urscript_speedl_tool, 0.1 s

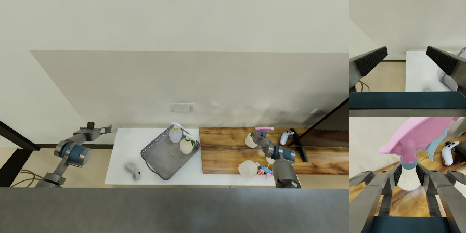R 537 930 537, 33 69 64, 89 0 -46, 34. L -405 797 510, -2 70 72, 100 1 1, 93. Base. Camera 1041, 0 81 59, 100 0 0

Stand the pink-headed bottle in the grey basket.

speedl(in_tool([0.025, 0.007, -0.015, 0.00, 0.00, 0.00]), a=5) # right
rq_move(180) # right
speedl(in_tool([0.000, 0.000, 0.000, 0.00, 0.00, 0.00]), a=5) # left
rq_move(2) # left
set_base([0.000, 0.000, 0.00])
